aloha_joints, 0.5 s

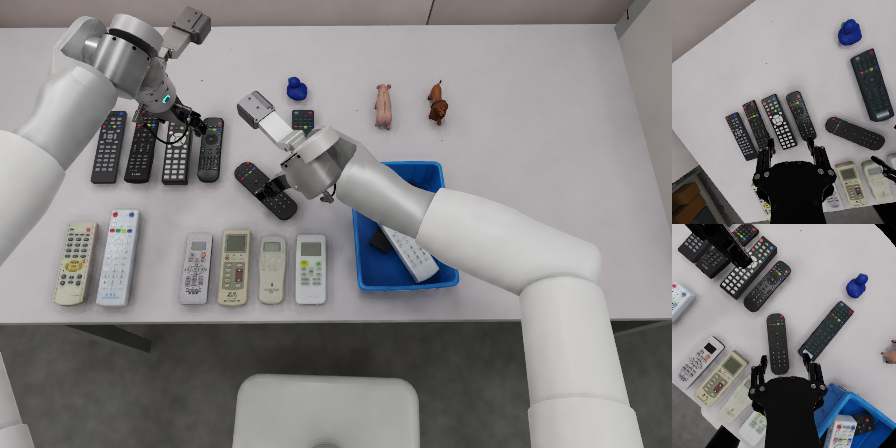R joints 74 9 -87 -69 100 52 -27, 535 56 78, 35 32 -88, 67 -74 0, 67. L joints -94 29 108 -49 -104 67 9, 626 224 124, 26 4 -96, -35 -93 -13, 60. Camera 148 -5 849, 36 -5 -93, -4 -100 3
[-1.644, 0.507, 1.879, -0.859, -1.816, 1.161, 0.156, 0.83, 1.293, 0.161, -1.521, -1.197, 1.738, 0.911, -0.466, 0.93]

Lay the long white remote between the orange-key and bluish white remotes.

[-1.852, 0.358, 2.294, -1.007, -1.253, 0.950, -0.577, 0.82, 1.279, 0.645, -1.425, -1.716, 2.040, 0.964, -0.742, 0.93]
